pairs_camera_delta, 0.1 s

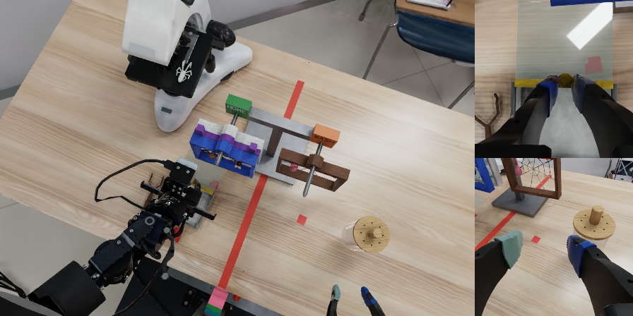R 194 230 610, -4 -86 50, 100 -3 2, 42. L -99 55 791, 28 -36 89, 91 41 -12, 13. Camera 820, 0 -26 -96

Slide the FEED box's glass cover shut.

R: position x=+0 y=+0 z=+0 rotation rx=+0.0 ry=-0.1 rz=+0.0 grip=-1 | L: position x=-8 y=+18 z=-5 rotation rx=+0.0 ry=+0.0 rz=+0.2 grip=-5
